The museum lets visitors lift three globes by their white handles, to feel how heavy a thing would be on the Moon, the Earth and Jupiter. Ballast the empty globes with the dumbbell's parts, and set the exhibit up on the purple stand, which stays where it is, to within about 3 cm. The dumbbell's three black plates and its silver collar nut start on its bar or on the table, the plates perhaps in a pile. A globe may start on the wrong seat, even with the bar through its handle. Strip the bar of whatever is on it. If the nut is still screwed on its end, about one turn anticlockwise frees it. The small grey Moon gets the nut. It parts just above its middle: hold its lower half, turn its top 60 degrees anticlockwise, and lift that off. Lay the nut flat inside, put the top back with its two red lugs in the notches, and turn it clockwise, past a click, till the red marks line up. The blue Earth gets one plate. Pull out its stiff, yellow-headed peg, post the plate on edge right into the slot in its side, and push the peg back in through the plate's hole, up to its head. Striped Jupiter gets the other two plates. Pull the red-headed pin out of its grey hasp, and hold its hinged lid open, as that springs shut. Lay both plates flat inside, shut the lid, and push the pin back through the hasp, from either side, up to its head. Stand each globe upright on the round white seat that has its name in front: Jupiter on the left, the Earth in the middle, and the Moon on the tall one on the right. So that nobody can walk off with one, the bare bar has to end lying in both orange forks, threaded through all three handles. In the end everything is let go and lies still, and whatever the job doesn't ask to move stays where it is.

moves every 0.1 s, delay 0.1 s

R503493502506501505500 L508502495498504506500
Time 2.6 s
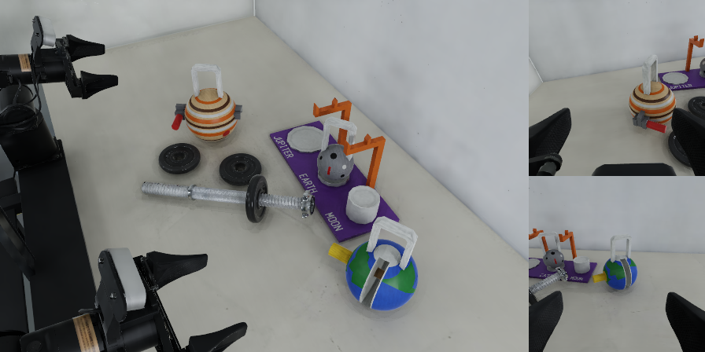C545 R485617319586519548549500413100 L418617451586521546543517411100

R506486504512503509500 L517505491495509512500
R510479507516504512500 L524505486494512517500
R512474508519505513500 L529501484493514516500
R513472509520505513500 L532501481493514516500
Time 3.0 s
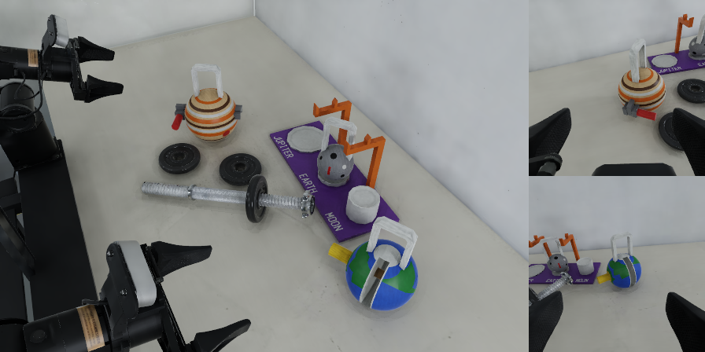C545 R487614320584524548546514412100 L422621448585537536532518407100

R514473509520506513500 L534503480493513517500
R515474509520506513500 L536503477494513517500
R516474510519506512500 L536504476494512517500
R515476510518505512500 L535507475495510517500
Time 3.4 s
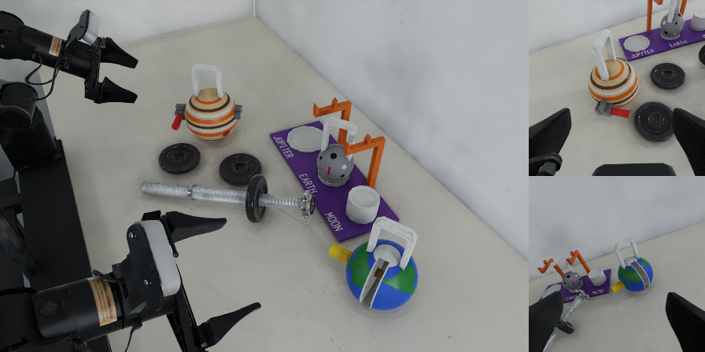C545 R491606324583528548535542416100 L435622441579559517510515402100

R515477510517505511500 L535510474495509517500
R512482507514504509500 L527508479496506514500
R511485507513504509500 L526509479497506513460
R511486507513504509500 L527511476497506514460
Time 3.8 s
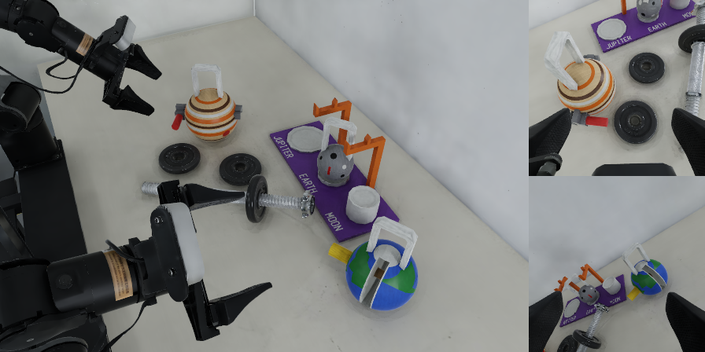C545 R495600326582529549527557422100 L444625434570571509500512401092

R511487507512504509500 L528511475497505514461
R511487508512504509470 L528512472497505515480
R511487508512504510470 L528514470497504515493
R511486508512503510484 L529514469498505515500
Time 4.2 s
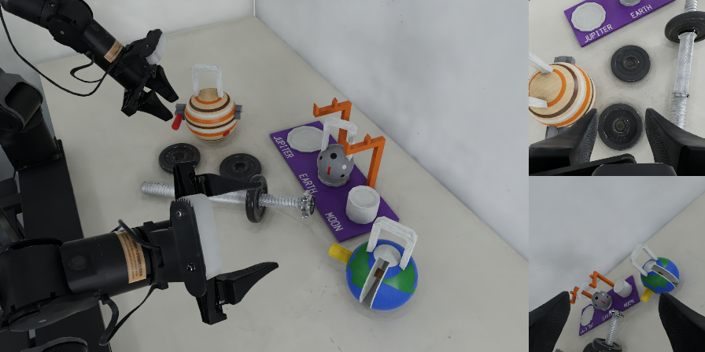C545 R498596329582530550517569430079 L453629426557582503490510401046

R507490506508502507500 L520510477498503511500
R507490506508502506500 L519511477498503510500
R508488507510503507500 L521512473499503512500
R510485508511503508500 L526515469499504513500
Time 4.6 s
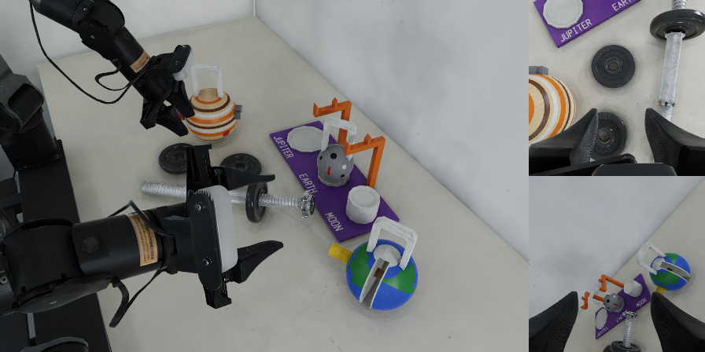C545 R501593331581531550509578437070 L461633418546589499485507401046

R507488506508502506500 L519511476499503510500
R507490506508502505500 L518512475499503510500
R508489507509502507500 L520513472500504512500
R510487508511502508500 L523516467500505513500
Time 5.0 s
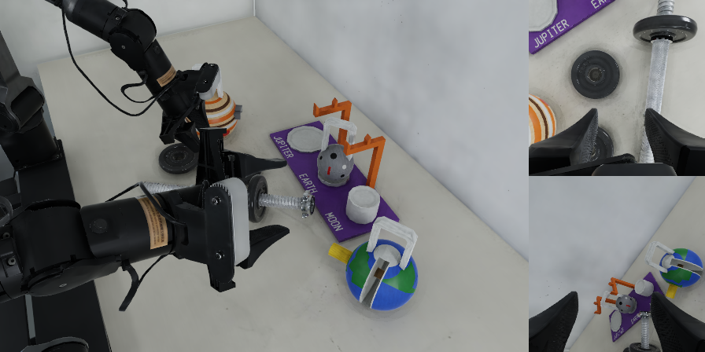C545 R503589333580531551502584446070 L469637410536593498481505402046

R508489507509502506500 L516513474500504510500
R508490507509502506500 L515513474500504510500
R509490507509502507500 L517514472499504511500
R510489507509502507500 L519514470499504511500
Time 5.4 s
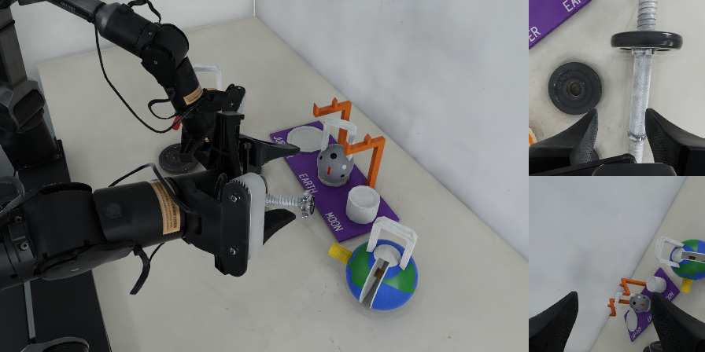C545 R506585335579531553493590457070 L477642401523597497476503403046

R508490507508501506500 L514513474499503510500
R510489508510502508500 L506508483500502507500
R511488508511502509500 L501504491500501504500
R511488508512503509500 L498501495
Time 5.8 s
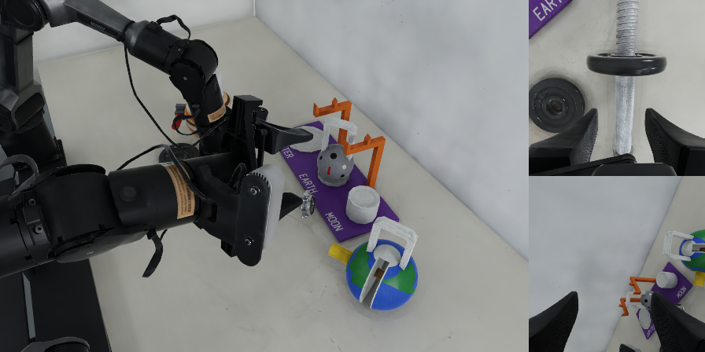C545 R509582337578532554486593465070 L481645396516599497474501404046

R507492506508502506500 L498500496
R507493505507502505500 L499500496
R506493505506501504500 L499500496
R506493505505501504500 L499501497
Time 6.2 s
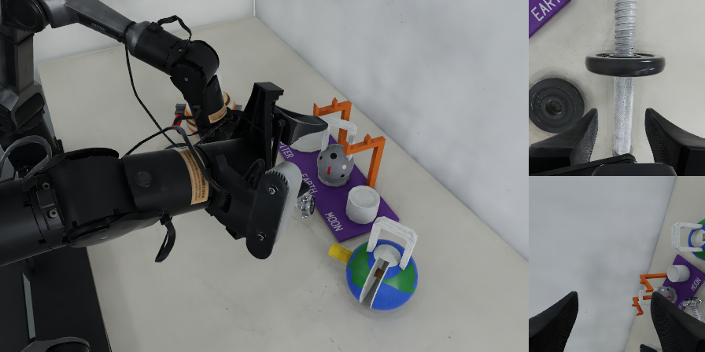C545 R511579339577532555478595476070 L481645395516599496473501404046

R506493506506500505500 L499501498
R506493505506501505500
R506493505506501505500
R505495503504501503500
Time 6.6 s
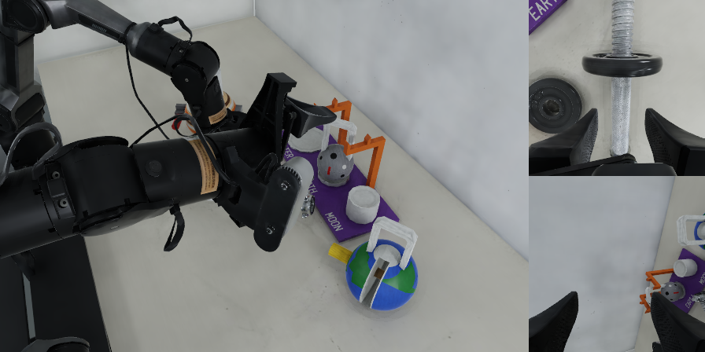C545 R513577340576532556473595483070 L481646395515599496473500404046

R503497502
R502499501
R502499501
R502499501
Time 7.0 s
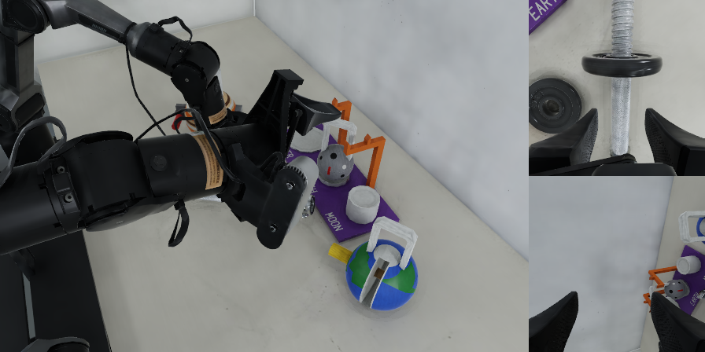C545 R514577341576532556472595485070 L481646395515599496473500404046

R502499501
hold
hold
hold
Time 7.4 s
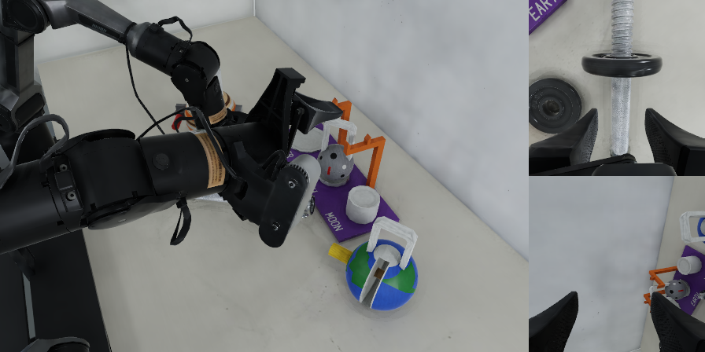C545 R514577341576532556472595485070 L481646395515599496473500404046

hold
hold
hold
L500515500
L500530499
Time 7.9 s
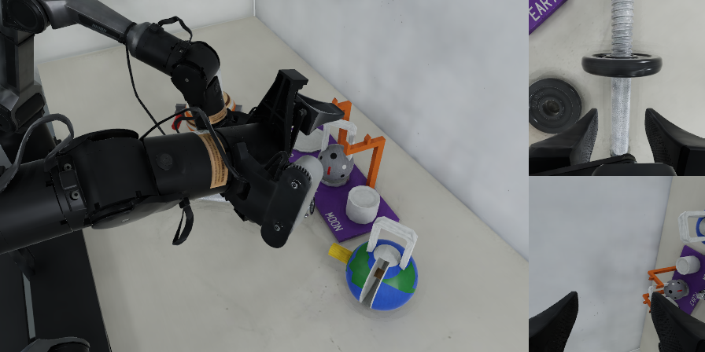C545 R514577341576533556471594484070 L481646395515599496473500404046

L500528500
L501527499
L503524499
L504522499
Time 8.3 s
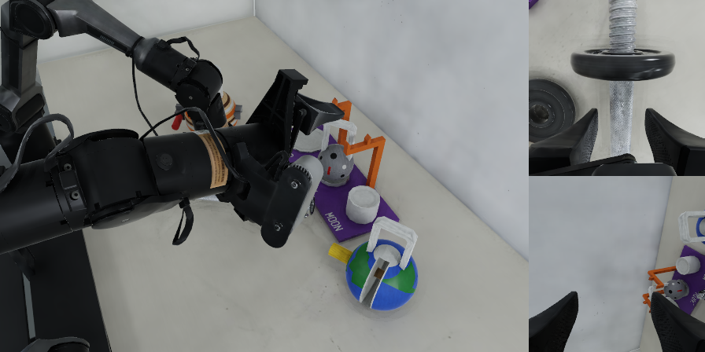C545 R514577341576533556471594484070 L480654394513599496473500404046

L503520499
L502513500
L501506500
L501503500
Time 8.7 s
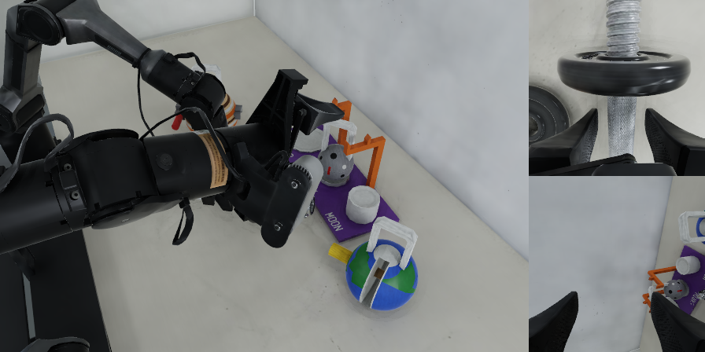C545 R514577341576533556471594484070 L481659394514599496473500404046

L500502500
L500502500500500499460
L500502500500500499460
L500502500500500499469
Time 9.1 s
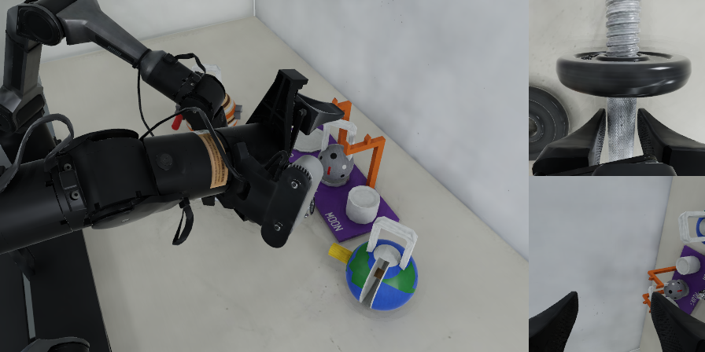C545 R514577341576533556471594484070 L481660394514599496473500404024

L500501500500500500477
L500501500500501500476
L500501500500501500476
L502485499499500498490
L505470499499500497490
L504455499499500497490
L503441499499500497490
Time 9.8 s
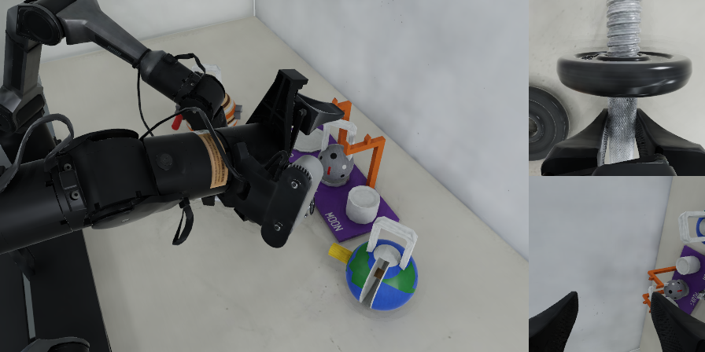C545 R514577341576533556471594484070 L481660394514599496473500404024

L505443498499500496490
L511447497497500492490
L517449495496500489490
L521449494496500487490
